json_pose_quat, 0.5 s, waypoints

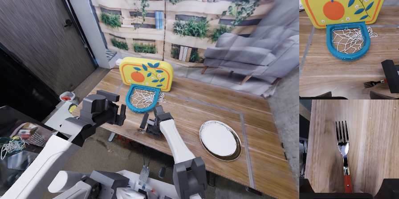R 397 37 22, -3 34 -94, 100 8 0, 41. L 340 246 239, 76 -2 -65, 0 -100 2, 74. Camera 150 1 750, 55 20 -81, 34 -94 0
{"right": {"position": [0.397, 0.037, 0.022], "rotation": [0.129, -0.667, -0.724, -0.116], "gripper": 0.041}, "left": {"position": [0.340, 0.246, 0.239], "rotation": [0.010, 0.909, 0.003, 0.416], "gripper": 0.074}}

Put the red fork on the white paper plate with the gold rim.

{"right": {"position": [0.394, 0.035, 0.002], "rotation": [0.129, -0.673, -0.720, -0.109]}}
